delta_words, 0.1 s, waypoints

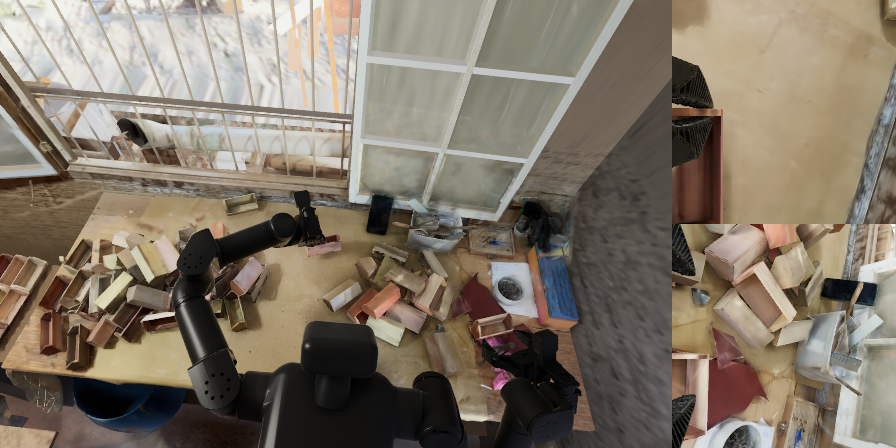R 482 1083 382, -23 59 78, 96 2 27, 95. L -71 1184 735, -9 94 33, 97 0 26, 6. Camera 1272, 2 82 57, 100 -3 0

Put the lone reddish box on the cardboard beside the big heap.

L left 39 away 7 cw 7 close 6
